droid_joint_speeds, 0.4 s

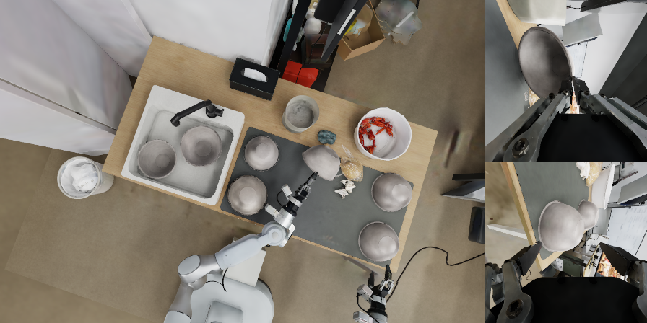R joints -106 25 69 115 -18 -14 -32, 493 -504 108, 83 -11 -54, 54 -6 84, 101. L joints 15 -89 27 -61 -128 -29 4, 779 -137 149, 94 -32 6, -6 2 100, 8. Camera 649 139 1324, 8 2 -100, 29 -96 1

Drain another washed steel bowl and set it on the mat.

[0.00, 0.00, 0.00, 0.00, 0.00, 0.00, 0.00, 0.00, -0.05, 0.19, 0.03, -0.33, -0.04, 0.02, -0.44, 0.45]
